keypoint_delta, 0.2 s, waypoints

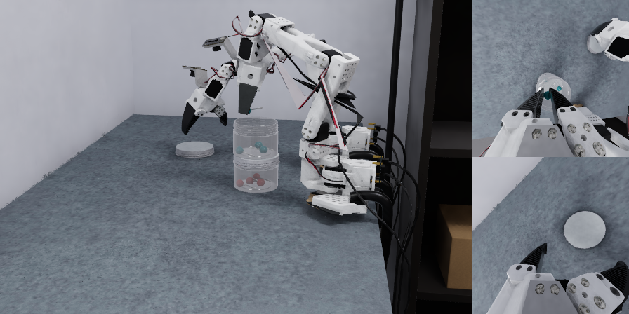R -90 322 1285, -53 84 11, 63 30 72, 97. L 16 235 1117, -20 96 18, 14 -16 98, 12. Camera 389, 0 28 96, 100 0 0

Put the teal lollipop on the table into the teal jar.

R493509513496498499502500506 L504499507505502494506500505
